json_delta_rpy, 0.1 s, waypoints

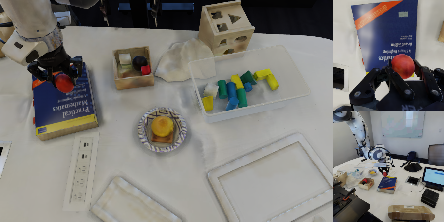R 578 -164 136, 4 -8 -100, -20 98 -8, 49. Camera 986 145 749, -46 -1 -89, -1 100 -1

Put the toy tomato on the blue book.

{"arm": {"position": {"x": 32.8, "y": -27.2, "z": -43.2}, "rotation": {"roll": 0.5, "pitch": 1.6, "yaw": 10.8}, "grip": 0.11}}
